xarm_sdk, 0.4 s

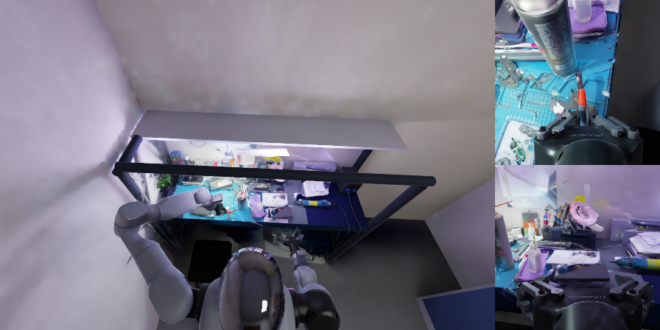R 416 -219 109, 95 14 -29, 15 -99 0, 102. L 520 152 42, 18 -38 -91, -97 -20 -11, 12. Camera -64 15 1239, 64 1 -77, 4 -100 2
right.set_servo_cartesian([416.0, -218.7, 109.4, -179.9, -73.0, 8.3])
right.set_gripper_position(850)
left.set_servo_cartesian([520.0, 152.2, 42.4, -172.9, -23.9, -81.1])
left.set_gripper_position(97)

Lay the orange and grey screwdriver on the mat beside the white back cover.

left.set_servo_cartesian([535.7, 170.2, 42.5, -177.4, -22.6, -62.3])
left.set_gripper_position(0)
